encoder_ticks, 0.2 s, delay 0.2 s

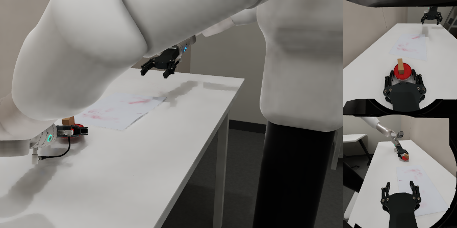R joints 44 59 -64 -63 55 -21 76, 418 -249 109, 11 92 -37, 99 -12 -1, 72. L joints -59 42 97 -62 -65 -18 -39, 515 62 28, 27 -89 -38, -96 -29 0, 64. Camera 30 664 343, 32 -88 -35, -94 -34 0
2550,2715,1317,1334,2679,1813,2911,72,1378,2530,3149,1344,1310,1839,1608,64

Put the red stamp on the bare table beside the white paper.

2588,2728,1251,1337,2703,1797,2899,72,1389,2515,3147,1384,1305,1820,1591,50
